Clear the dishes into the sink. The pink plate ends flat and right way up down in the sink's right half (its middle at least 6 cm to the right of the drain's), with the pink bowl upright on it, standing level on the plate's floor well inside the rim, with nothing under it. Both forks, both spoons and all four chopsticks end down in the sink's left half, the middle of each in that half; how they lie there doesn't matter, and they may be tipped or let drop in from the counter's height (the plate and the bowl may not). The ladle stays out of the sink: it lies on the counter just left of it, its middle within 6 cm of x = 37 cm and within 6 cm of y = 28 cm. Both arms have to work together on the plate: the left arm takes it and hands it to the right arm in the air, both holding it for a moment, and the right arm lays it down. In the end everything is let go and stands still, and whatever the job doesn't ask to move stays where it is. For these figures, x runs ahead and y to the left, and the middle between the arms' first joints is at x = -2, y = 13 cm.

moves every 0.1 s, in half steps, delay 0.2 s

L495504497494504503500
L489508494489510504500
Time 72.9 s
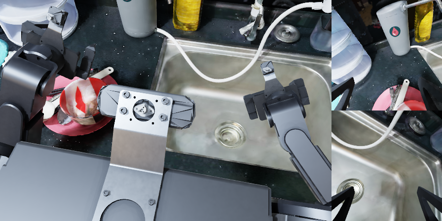C558 R568663366517562577591461511099e602647265 L444616370518533593591530472099e398665297

L474506491485512509500
L466508490484512513500e400438501
L464510491481514516500e383418496
L461518487475518519500
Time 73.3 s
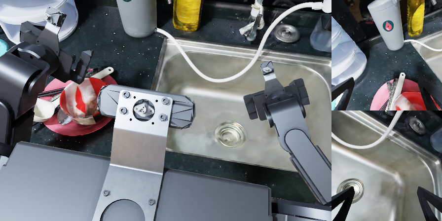C558 R568663366517562577591461511099e602647265 L442617367526542587587529459099e388658297

L463524487472520515500
L455522490472516515500e403398474
L450520493473514517500e401380474
L451520491474518521500
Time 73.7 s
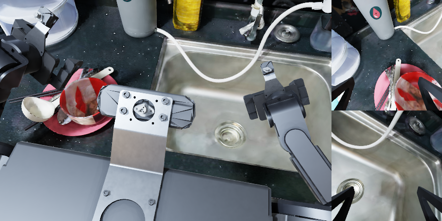C558 R568663366517562577591461511099e602647265 L437621363536560572575528440099e370642295

L459522489472518515500
L456518492474516513500e445394478
L454518495474516515500e443372480
L448522492472516522500
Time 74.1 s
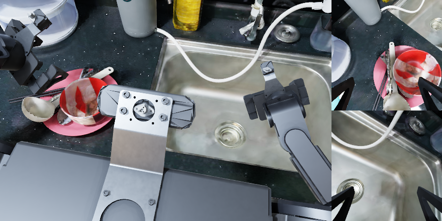C558 R568663366517562577591461511099e602647265 L432624359539575553560523423099e356622292

L460524493472516514500
L464528491470516512500e480398502
L459528489470516516500e483376507
L449528489472518522500
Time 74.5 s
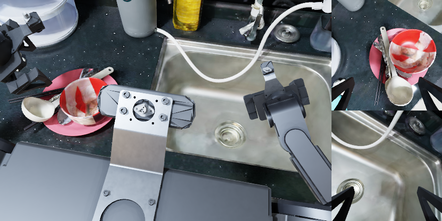C558 R568663366517562577591461511099e602647265 L426628356538587532545513412099e349603291

L464526491472518514500
L466524494472516512500e505492526
L471522495473516509500e507500527
L469522496478514510500
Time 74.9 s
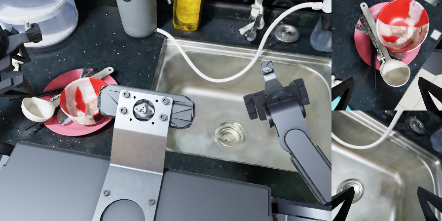C558 R568663366517562577591461511099e602647265 L418632352529595509529500404099e348590294

L480516500485508505500
L490514500486506503500
L487510496487508505500e504464520
L481508498487508507500
